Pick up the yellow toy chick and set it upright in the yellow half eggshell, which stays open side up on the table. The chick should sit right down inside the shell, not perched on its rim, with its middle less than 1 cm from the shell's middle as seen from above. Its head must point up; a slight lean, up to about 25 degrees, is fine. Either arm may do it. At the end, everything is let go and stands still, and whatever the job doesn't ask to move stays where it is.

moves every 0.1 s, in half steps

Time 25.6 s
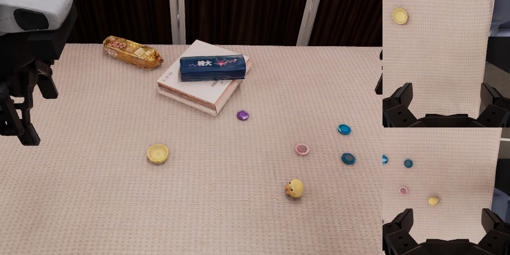C549 R567596338499600498500498400085e567508222 L443596338501600496500496400085e440508223

R491520505500500500474
R483540510500500500474
R467580518500500500475
R449616524499500498489
R435648528
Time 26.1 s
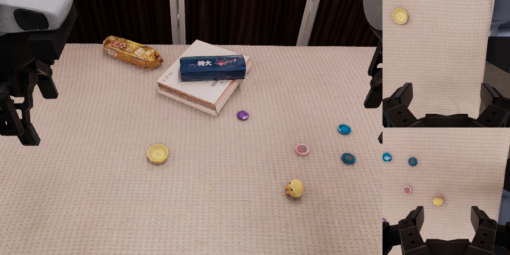C549 R564604342500600502501502400059e566506227 L443596338501600496500496400085e440508223

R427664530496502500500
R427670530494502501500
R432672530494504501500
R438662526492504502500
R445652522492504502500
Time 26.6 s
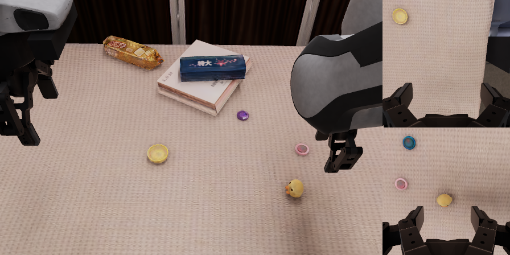C549 R553631348501600502501502400059e565501250 L443596338501600496500496400085e440508223

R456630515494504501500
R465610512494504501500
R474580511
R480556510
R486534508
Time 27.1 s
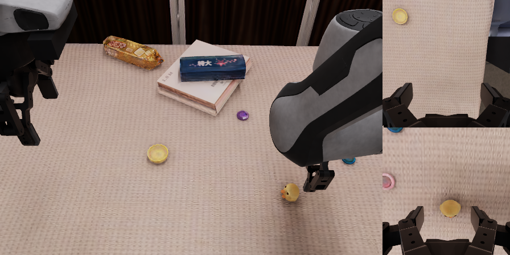C549 R549647349499600500500500400059e563501270 L443596338501600496500496400085e440508223

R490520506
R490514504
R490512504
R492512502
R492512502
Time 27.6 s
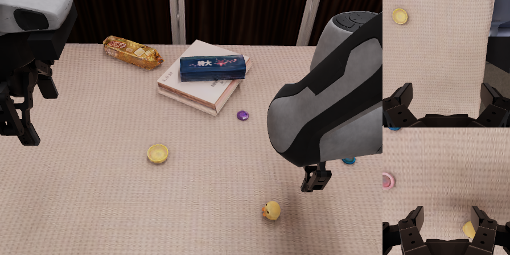C549 R548648349499600500500500400059e563502272 L443596338501600496500496400085e440508223

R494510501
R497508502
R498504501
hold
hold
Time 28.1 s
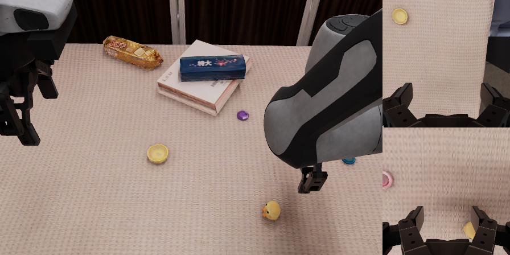C549 R548650350500600499500499400059e562502274 L443596338501600496500496400085e440508223

hold
R502496499
R502496499
hold
hold
R502496499
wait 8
R489492486
R474488473
R454484451
R436482429
R436486422
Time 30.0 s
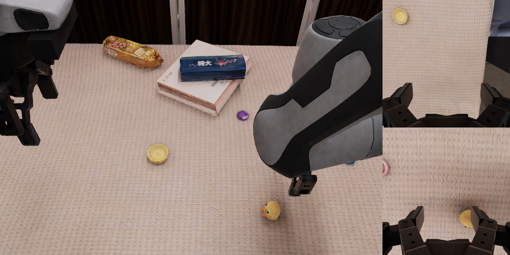C549 R541648346500600500500500400059e561501271 L443596338501600496500496400085e440508223

R442488425
R462496441
R478504457
R491506470
R496506479
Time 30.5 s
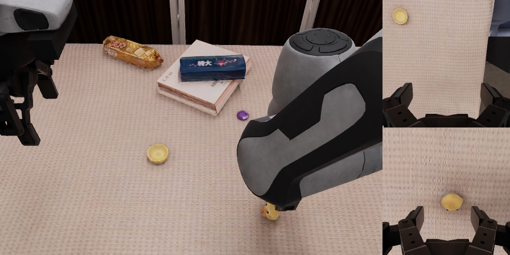C549 R535647339501600501501501400059e560501265 L443596338501600496500496400085e440508223

R497506483
R497504483
R496504486
R498502489
R500498496
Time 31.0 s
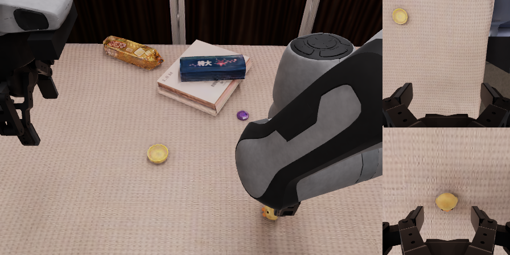C549 R535648337500600499499499400059e560501265 L443596338501600496500496400085e440508223

hold
R501496502
hold
hold
hold
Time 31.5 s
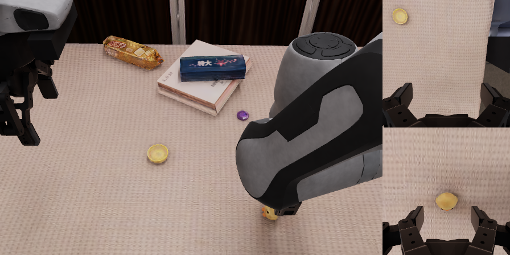C549 R535648337500600500500500400059e560501264 L443596338501600496500496400085e440508223

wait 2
R501518502
R501532502
R499542503
R499550503
R499552506
R497550507
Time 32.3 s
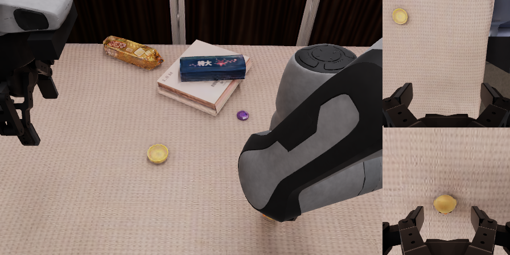C549 R535651336499600501500501400059e560501267 L443596338501600496500496400085e440508223

R498548508
R499544510
R500542512
R501540513
R502534515
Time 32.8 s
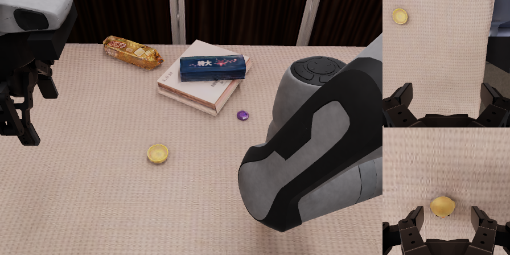C549 R534655336499600501501501400059e559502272 L443596338501600496500496400085e440508223

R504530514
R505526516
R503522517
R503522517
R503522517
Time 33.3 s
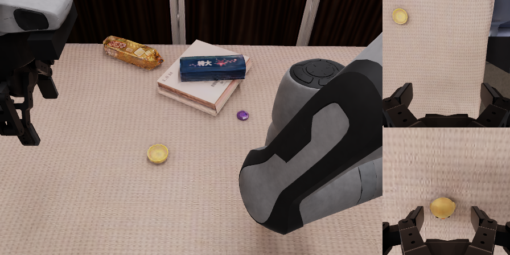C549 R535656336499600501500501400059e559502274 L443596338501600496500496400085e440508223

R502522515
R501520509
R499516503
R497510499
hold
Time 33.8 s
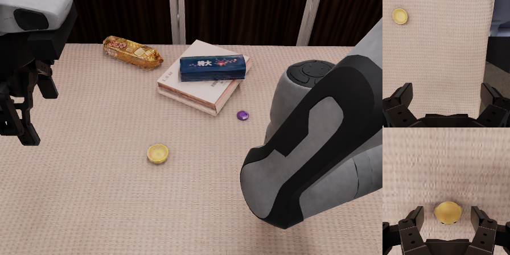C549 R535659338500600499499499400059e558504279 L443596338501600496500496400085e440508223

R499496498
R501494497
R501492497
R501492497
R501492497
R501492497
R501492497
R501492497
R501492497
R501494497
R501496494
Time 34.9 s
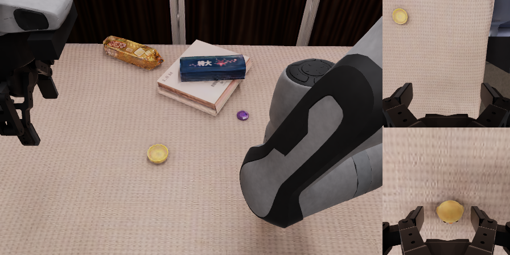C549 R535659339500600500499500400059e558504279 L443596338501600496500496400085e440508223

R502498492
R502500492
R502500492
R500500496
hold
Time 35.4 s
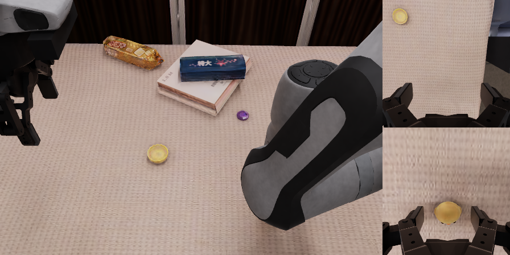C549 R535659338500600500500500400059e559503278 L443596338501600496500496400085e440508223

hold
hold
R499500498500500500460
R499500498500500500460
R500500500500500500460
R500500500500500500460
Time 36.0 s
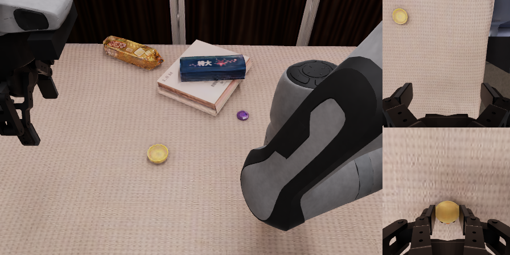C549 R535659338500600500500500400028e558503278 L443596338501600496500496400085e440508223

R500500500500500500469
R500500500500500500474
R500500500500500500474
R500500500500500500474
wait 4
R495478503
R488454507
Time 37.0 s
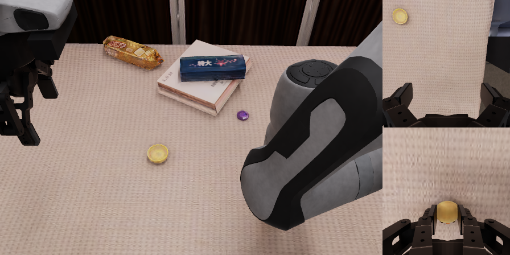C549 R535658337500600499500499400026e558503277 L443596338501600496500496400085e440508223

R454430528
R421410551
R383416577
R356434590
R342462599
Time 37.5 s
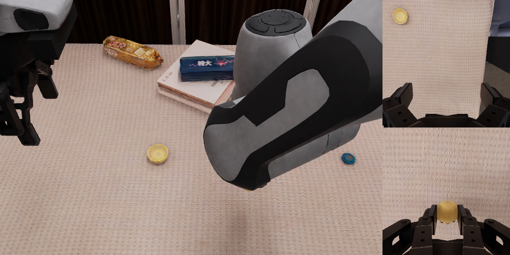C549 R520642346501600502501502400026e557502270 L443596338501600496500496400085e440508223

R338490604
R338520611494502501490
R338542615492502502490
R348558612489502502490
R359566607489502502490
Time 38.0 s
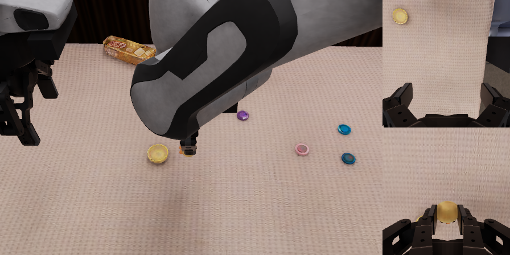C549 R492638361500600503500503400026e551506284 L443596338501600496500496400085e440508223

R384570594491502501490
R404568585494502501490
R435564566
R459560551
R481550538
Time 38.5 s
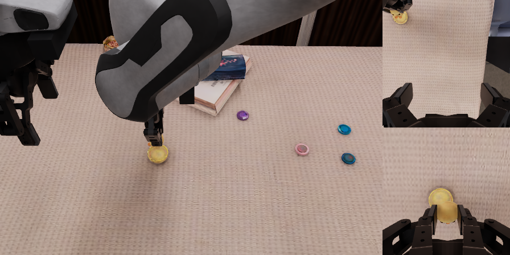C549 R477644370499600501500501400026e544515298 L443596338501600496500496400085e440508223

R491540531
R498532527
R497528525
R497528523
R497530523
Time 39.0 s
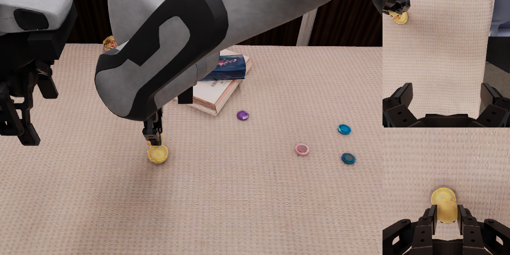C549 R477645372499600501500501400025e544516300 L443596338501600496500496400085e440508223

R498530520
R497526514
R495520508
R497508502
hold
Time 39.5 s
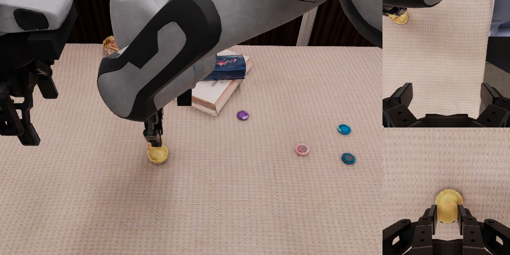C549 R476650374500600499499499400025e542519304 L443596338501600496500496400085e440508223

R501492497
R502490496
R502492496
R505492497
R505492497
R505492497
R505492497
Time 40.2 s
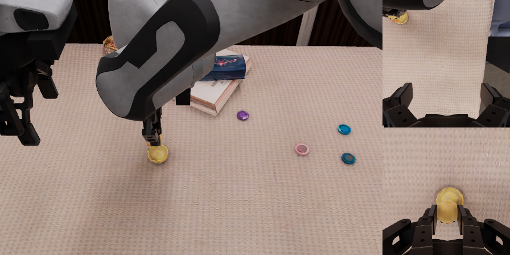C549 R476649374500600500500500400025e542519304 L443596338501600496500496400085e440508223

R504494495
R506498494
R506500494
R506502494
R504502495
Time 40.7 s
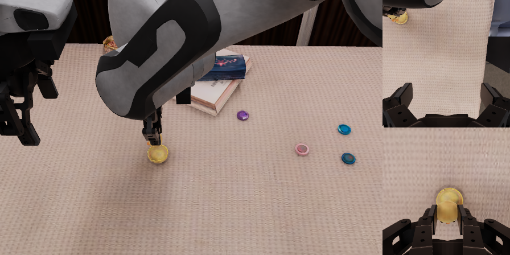C549 R476649374500600500500500400025e542519303 L443596338501600496500496400085e440508223

R502502496
hold
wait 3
R500514500
R500526500
R499536498
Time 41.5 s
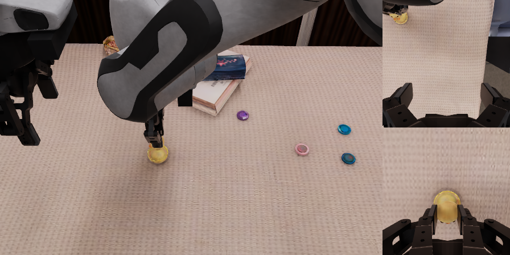C549 R477649373500600499499499400025e542519303 L443596338501600496500496400085e440508223

R496540500
R492540502
R489536505
R486536508
R485538509
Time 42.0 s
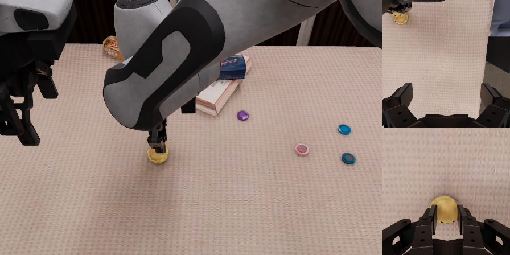C549 R478652372501600500499500400025e542519304 L443596338501600496500496400085e440508223

R485540509
R485542509
R485536509
R485530509
R486524511
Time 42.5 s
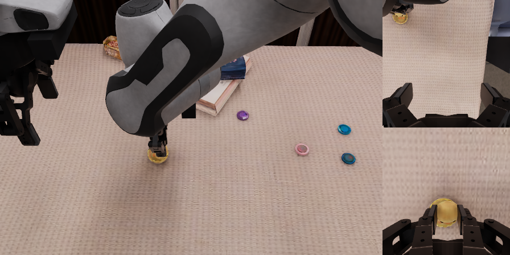C549 R478655372501600499499500400025e541521305 L443596338501600496500496400085e440508223

R484520512
R486518511
R487514510
R490508511
R494502509
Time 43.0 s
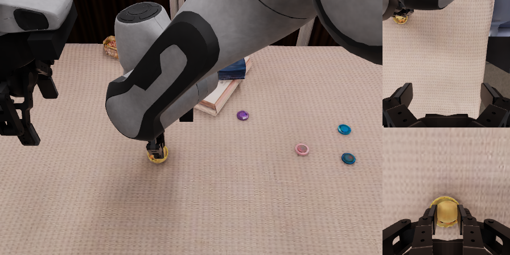C549 R477658373500600500500500400025e540522307 L443596338501600496500496400085e440508223

R497500507
R500500500
hold
R502500496
R502500496
R502500496
R502500496
R502500496
R502500496
R502500496
R502500496
R502500496
R502500496
R503500498
R503500498
R503500498
hold
R503500498499500498522
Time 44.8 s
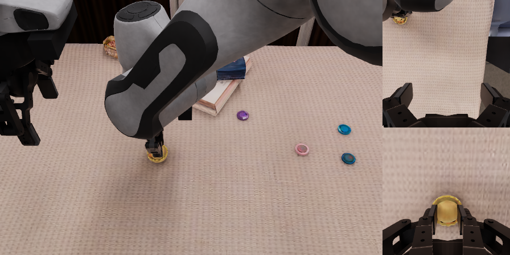C549 R476658374499600500500500400025e540523307 L443596338501600496500496400085e440508223

R503500498499500498522
R503500498499500498522
R500498500500500500516
R496496505
R496496505
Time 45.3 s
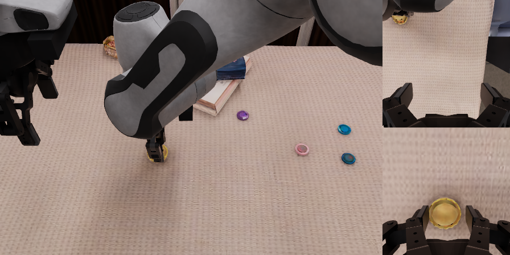C549 R477658373501600499500499400047e540523307 L443596338501600496500496400085e440508223

R496496505
R496496505
R496496505
R496496505
R498498504
hold
R498456501500500500538
R500414500500500500538
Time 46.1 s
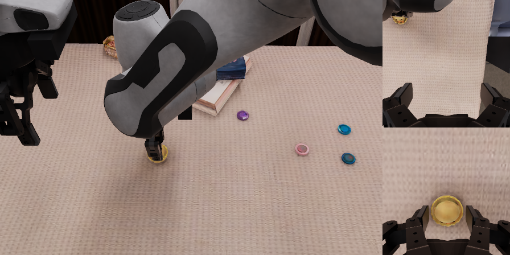C549 R476657374500600500500500400053e540522306 L443596338501600496500496400085e440508223

R502370499500500500538
R504336491497500499527
R506370482496500500515
R508416479494498501500
R510468478492498502500
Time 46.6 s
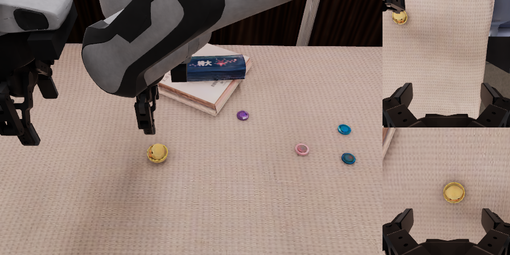C549 R475635376501600504499504400085e544514297 L443596338501600496500496400085e440508223

R510500478489498502500
R510512478489498502500
R508510479489498502500
R504506483492498502500
R501500490
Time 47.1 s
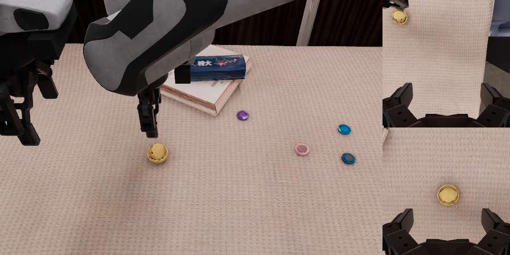C549 R477636374500600500499500400085e545514297 L443596338501600496500496400085e440508223

R500498496
hold
hold
hold
hold
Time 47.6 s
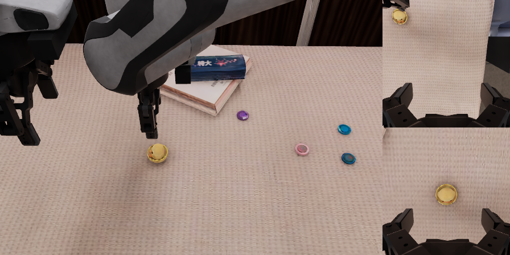C549 R476636373500600500500500400085e545514297 L443596338501600496500496400085e440508223

hold
hold
hold
hold
hold
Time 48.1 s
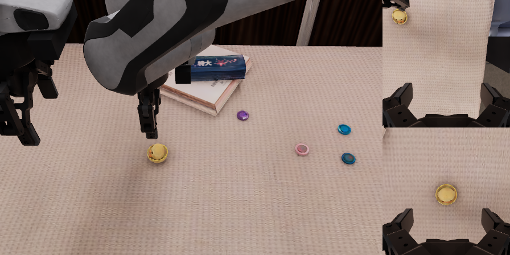C549 R476636373500600500500500400085e545514297 L443596338501600496500496400085e440508223

hold
hold
hold
hold
hold
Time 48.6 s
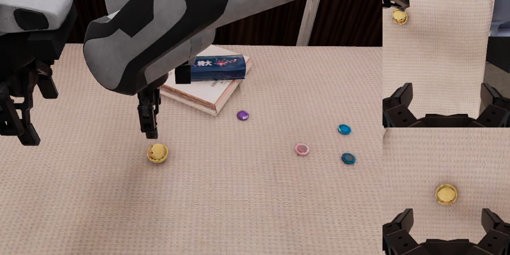C549 R476636373500600500500500400085e545514297 L443596338501600496500496400085e440508223

done
